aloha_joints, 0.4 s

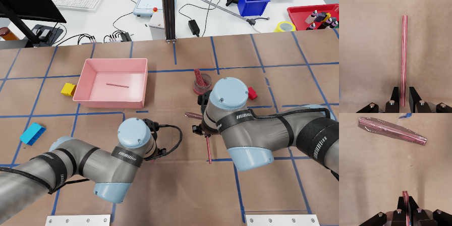R joints 104 -84 124 -130 -91 14, 400 -137 87, 0 0 -100, 1 -100 0, 7. L joints -113 -101 -131 -39 90 -23, 331 92 21, -3 0 -100, 1 -100 0, 15. Camera 221 -17 704, 41 4 -91, -2 -100 -5
[-1.964, -1.764, -2.292, -0.683, 1.568, -0.403, 0.18, 1.820, -1.466, 2.160, -2.276, -1.582, 0.240, 0.08]

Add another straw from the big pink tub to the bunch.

[-1.815, -1.703, -2.067, -0.948, 1.570, -0.637, 0.18, 1.820, -1.466, 2.160, -2.276, -1.582, 0.240, 0.04]
